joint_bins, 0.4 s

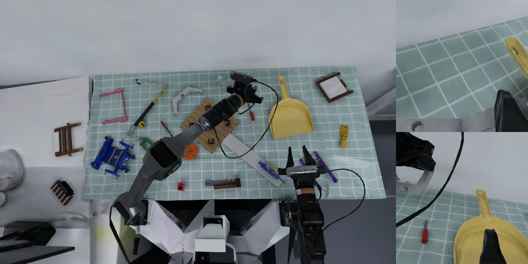R joints 1 6 -2 -1 7 -7, 197 -295 216, 99 2 -16, 5 -98 17, 39. L joints -46 133 -115 16 20 -38, 463 -167 162, 63 -54 -55, -49 -83 25, 15. Camera 0 -11 1062, 30 6 -95, 1 -100 -6

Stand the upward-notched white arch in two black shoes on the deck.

132 148 120 100 90 105 98 138 93 151 68 147 138 0
